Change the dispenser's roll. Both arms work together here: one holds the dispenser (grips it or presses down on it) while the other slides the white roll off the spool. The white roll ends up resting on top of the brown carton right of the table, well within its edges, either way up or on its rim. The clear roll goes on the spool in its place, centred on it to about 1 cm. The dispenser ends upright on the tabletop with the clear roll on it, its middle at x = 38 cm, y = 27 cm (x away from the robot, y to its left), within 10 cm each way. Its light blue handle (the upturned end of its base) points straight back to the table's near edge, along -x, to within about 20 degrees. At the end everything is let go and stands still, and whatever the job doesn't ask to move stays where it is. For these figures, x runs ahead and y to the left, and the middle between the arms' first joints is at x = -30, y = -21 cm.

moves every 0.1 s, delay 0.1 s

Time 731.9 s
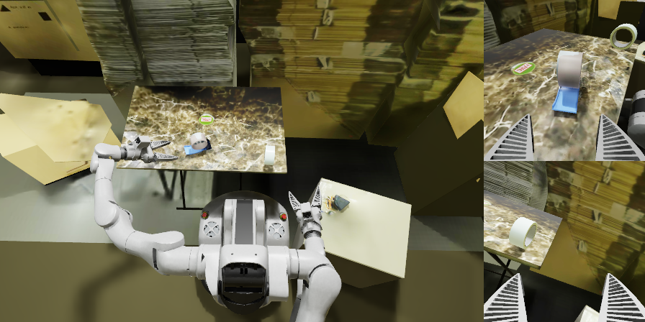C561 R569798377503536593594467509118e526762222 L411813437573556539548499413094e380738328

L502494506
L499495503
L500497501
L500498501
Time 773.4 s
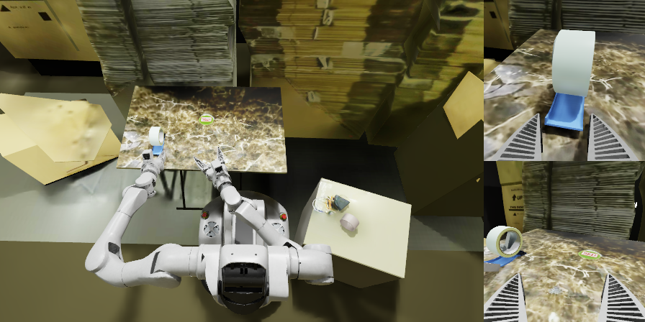C561 R453808431457525587590500544118e543800295 L384825442487556582599499516072e373750293

L502494491500500500514
L504488484500501500508
L509488475499501500512
L510488470498501499510
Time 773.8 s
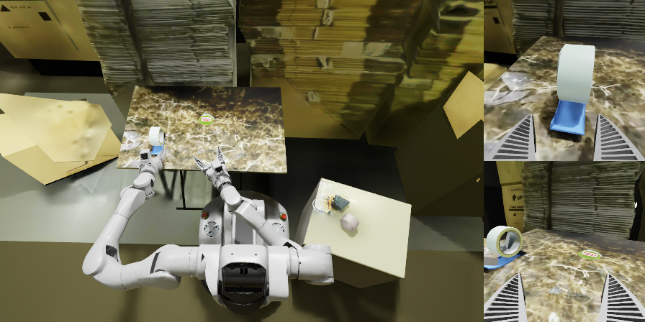C561 R453808431457525587590500544118e543800295 L383818439486554583599500517090e373748288

L512484467498501499513
L511483465497500499509
L511487469497501499509
L510490475498501499505e503505478
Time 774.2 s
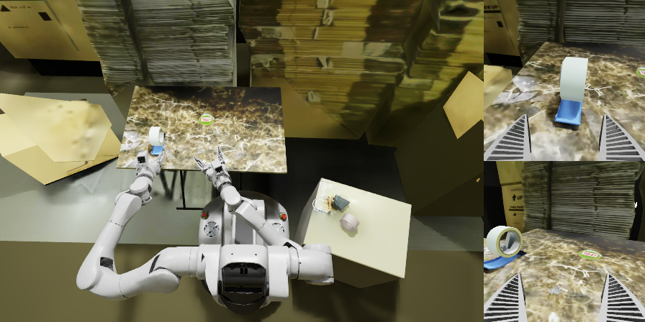C561 R453808431457525587590500544118e543800295 L385807428486554583599500517104e372746278

L507498485e503506487
L505502494
L503502498
L504502499
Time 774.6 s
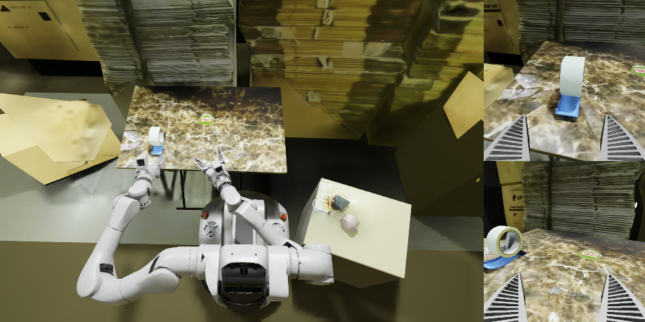C561 R453808431457525587590500544118e543800295 L386805424486555582599501517106e373747273

L504502499
L503501499
L502501499
hold
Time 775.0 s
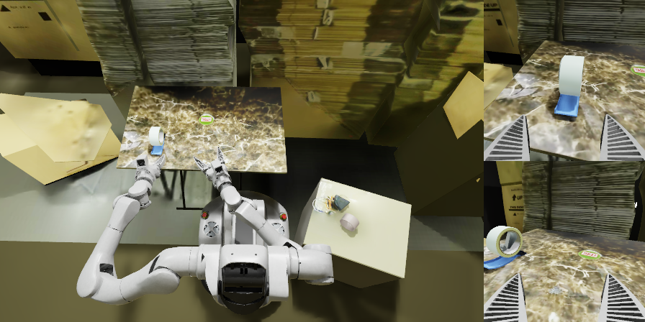C561 R453808431457525587590500544118e543800295 L386806423486555582599500516106e373747273

hold
hold
hold
hold
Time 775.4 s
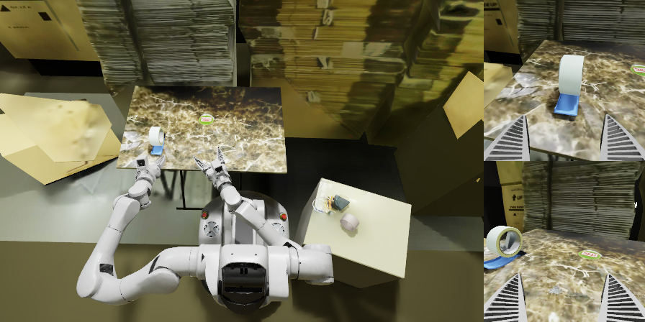C561 R453808431457525587590500544118e543800295 L386806423486556582599500516106e373747273

hold
hold
hold
hold
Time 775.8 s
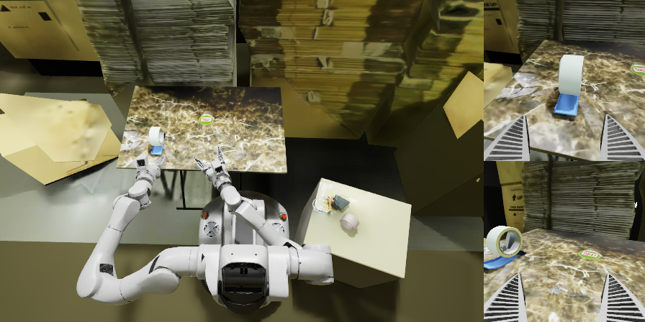C561 R453808431457525587590500544118e543800295 L386806423487556582599500516106e373747273

hold
hold
hold
hold
